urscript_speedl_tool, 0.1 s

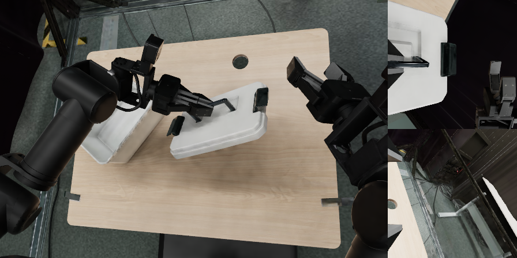R 79 527 225, -32 39 87, 82 58 4, 79. L -139 618 188, 89 33 -30, -6 -58 -81, 9. Camera 811, -26 94 21, 96 26 0

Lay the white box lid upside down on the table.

speedl(in_tool([-0.035, -0.106, -0.070, 0.23, 0.22, 0.62]), a=5) # right
rq_move(85) # right
speedl(in_tool([0.057, 0.026, -0.030, -0.06, 0.41, -0.57]), a=5) # left
rq_move(255) # left
